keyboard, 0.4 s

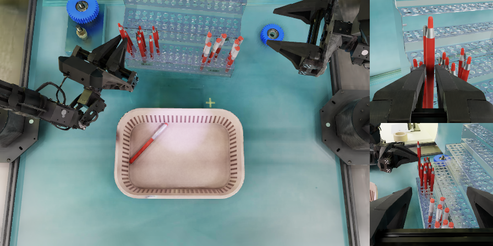R 188 524 305, -95 12 27, 27 0 96, 63. L -133 639 334, 43 2 90, 90 0 -43, 9. Camera 793, 2 98 21, 100 -2 0

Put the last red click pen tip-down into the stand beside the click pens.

L> f10 s1 x9
